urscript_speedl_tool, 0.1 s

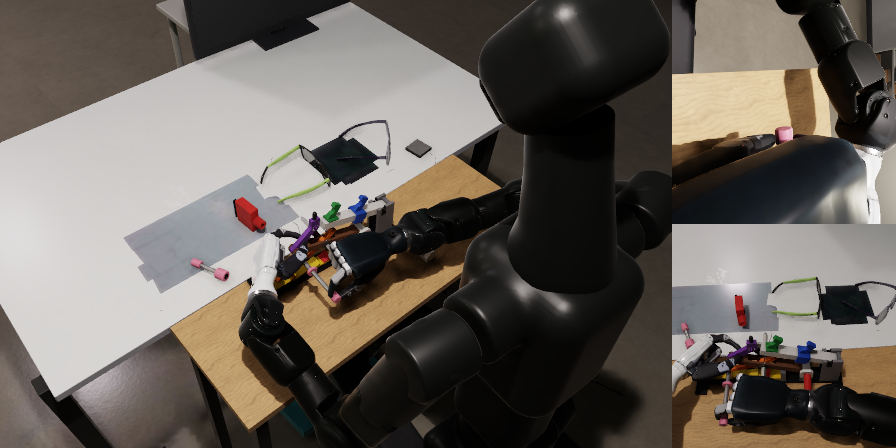R -2 971 706, -46 66 -59, -61 -72 -33, 15, tips -31 89 169, -32 130 175, -33 99 117, -52 101 114, -69 103 109. L -63 953 831, 69 25 68, -63 -24 74, 9, tips -7 94 171, -7 129 182, 6 98 122, 25 101 123, 44 103 122. Camera 1054, 0 74 68, 100 0 0

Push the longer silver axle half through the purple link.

speedl(in_tool([-0.010, -0.001, -0.004, -0.04, 0.04, 0.10]), a=5) # right
rq_move(255) # right
set_thumb([0.000, 0.000, 0.000]) # right
set_index([0.000, 0.000, 0.000]) # right
set_middle([0.000, 0.000, 0.000]) # right
set_ring([0.000, 0.000, 0.000]) # right
set_little([0.000, 0.000, 0.000]) # right
speedl(in_tool([0.009, -0.012, 0.021, 0.04, 0.00, 0.01]), a=5) # left
rq_move(255) # left
set_thumb([0.000, 0.000, 0.000]) # left
set_index([0.000, 0.000, 0.000]) # left
set_middle([0.000, 0.000, 0.000]) # left
set_ring([0.000, 0.000, 0.000]) # left
set_little([0.000, 0.000, 0.000]) # left
